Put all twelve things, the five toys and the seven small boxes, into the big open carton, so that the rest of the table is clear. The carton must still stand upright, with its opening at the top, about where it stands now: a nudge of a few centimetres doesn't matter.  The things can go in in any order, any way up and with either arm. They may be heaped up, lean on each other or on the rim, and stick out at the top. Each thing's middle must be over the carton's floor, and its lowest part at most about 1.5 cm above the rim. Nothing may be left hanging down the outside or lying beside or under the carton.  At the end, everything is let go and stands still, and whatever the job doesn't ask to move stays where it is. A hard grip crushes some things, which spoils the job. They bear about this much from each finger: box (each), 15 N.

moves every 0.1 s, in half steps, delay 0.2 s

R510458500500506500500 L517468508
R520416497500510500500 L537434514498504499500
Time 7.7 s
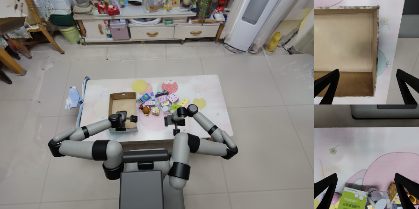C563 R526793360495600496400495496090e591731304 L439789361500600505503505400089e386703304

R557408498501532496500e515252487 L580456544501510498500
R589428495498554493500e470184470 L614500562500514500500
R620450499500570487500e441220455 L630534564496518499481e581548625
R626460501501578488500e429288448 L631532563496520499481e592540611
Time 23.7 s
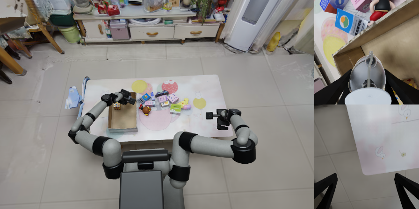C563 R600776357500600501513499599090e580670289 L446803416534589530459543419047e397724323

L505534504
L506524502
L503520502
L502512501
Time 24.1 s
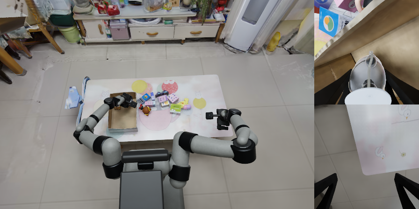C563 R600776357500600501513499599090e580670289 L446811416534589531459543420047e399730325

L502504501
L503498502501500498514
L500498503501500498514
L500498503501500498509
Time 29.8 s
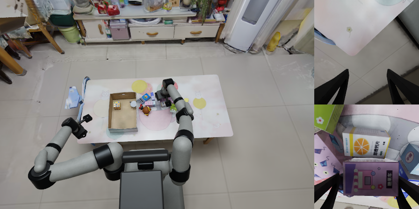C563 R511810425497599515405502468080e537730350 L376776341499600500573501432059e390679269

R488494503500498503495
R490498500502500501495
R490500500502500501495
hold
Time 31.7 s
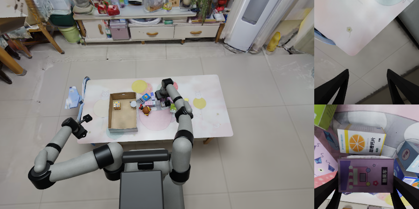C563 R508809425495599516405501468068e537727350 L376776341499600500573501432059e390679269

R500434503
R486412499500510503500e521444499
R472400491498520506500e522430497
R446400489497534510500
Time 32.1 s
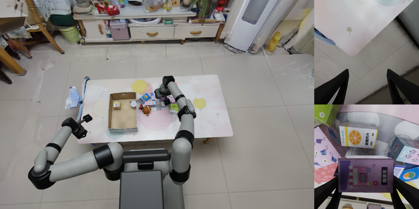C563 R506798422494599513404499471068e540722350 L376776341499600500573501432059e390679269

R459434494500526507500
R446440481495532509500
R419448468491552515500
R402454460487558517500
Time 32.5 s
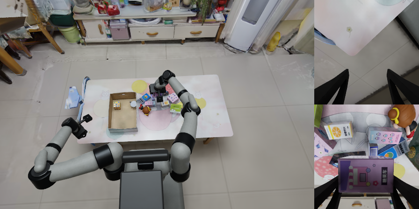C563 R494783420490599513401490494068e544711349 L376776341499600500573501432059e390679269

R396462465487556517500
R401478465485556516500
R405494460483558515500e492522504
R397498456482556517500e478532509
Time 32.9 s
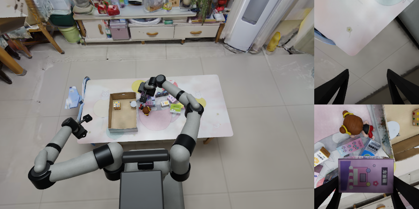C563 R474776413482598509410480539068e545708347 L376776341499600500573501432059e390679269

R387504451477554520500
R388510452477554517500
R384516451477554517500
R375518449477552517500
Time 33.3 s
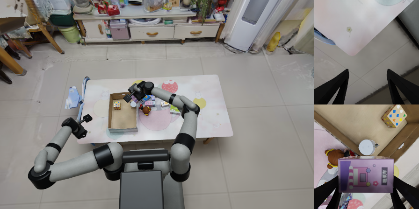C563 R455776406476597505438481576068e538713349 L376776341499600500573501432059e390679269

R371536449475552516500
R370550453475554516500
R388578455476546515500
R406596458477536513500
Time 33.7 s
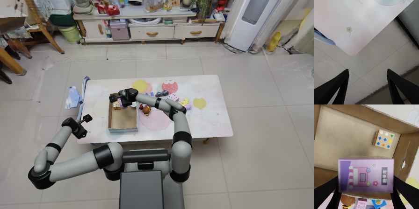C563 R433784398468595501476491597068e522723349 L376776341499600500573501432059e390679269

R444592475487522507500
R471578488498508503500e466550479
R487552497
R490538497
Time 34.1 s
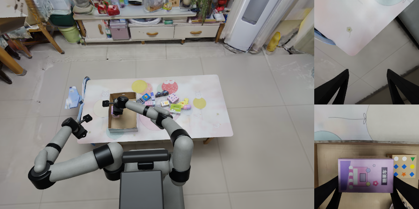C563 R421803392463593498493500600068e508735346 L376776341499600500573501432059e390679269

R492524501
R492518504
R492508504
R492500504
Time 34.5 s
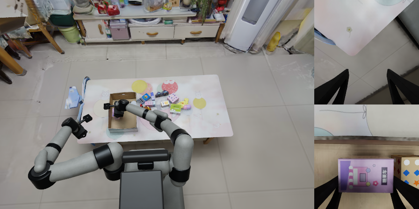C563 R421809391463593497493500600068e506739344 L376776341499600500573501432059e390679269

R495498504502500501514
R495498504502500501513
R496498505502500501508
R496496505
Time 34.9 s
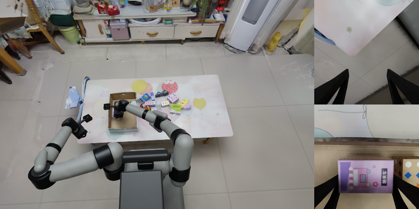C563 R420810391463593497493500600080e505739344 L376776341499600500573501432059e390679269

R496498502
hold
hold
hold
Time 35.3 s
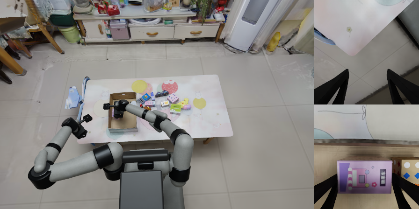C563 R420809392462593497492500600080e505739344 L376776341499600500573501432059e390679269

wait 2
R509456502
R515410504501500498500
R561400516502496491500
R605418528502494484500
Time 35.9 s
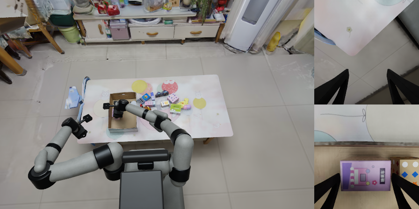C563 R420802392462592498493499600080e509736345 L376776341499600500573501432059e390679269

R648464540504498475500
R660494542504498472500
R657506535502496471477
R652504536504494472477
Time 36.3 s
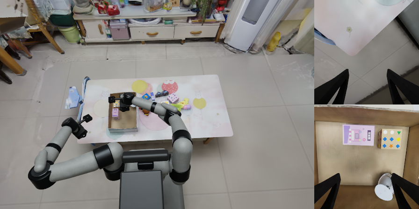C563 R443791398474596500489497599080e524727349 L376776341499600500573501432059e390679269

R649502536504492472488
R652502536502494471500
R652502536502494471500e564470486
R650500534504494472500e561476483
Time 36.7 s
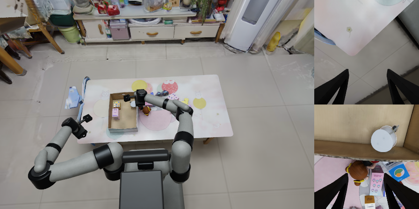C563 R472793405492600501483497599056e538719349 L376776341499600500573501432059e390679269

R648514530501496476500
R648524530501496476500
R628550527499498479500
R608572520498500483500
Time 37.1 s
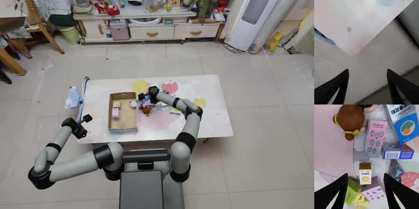C563 R500796413509600505477498597056e548716346 L376776341499600500573501432059e390679269

R560570508499500492500
R523568493
R504534495
R495510496
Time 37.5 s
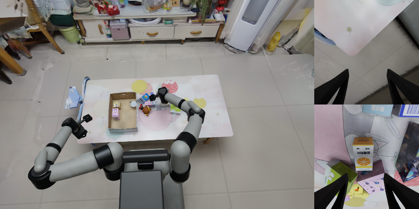C563 R516808416517599504478499598056e550719345 L376776341499600500573501432059e390679269

hold
hold
hold
hold
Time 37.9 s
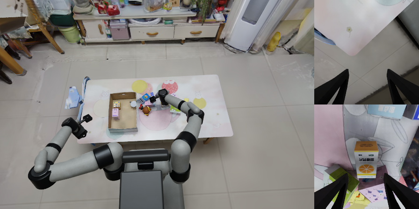C563 R515810415516599504478500597056e550722345 L376776341499600500573501432059e390679269

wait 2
R500522500
R498544499
R497548498
R496546492
R496530499500500500495
R496520502500500500495
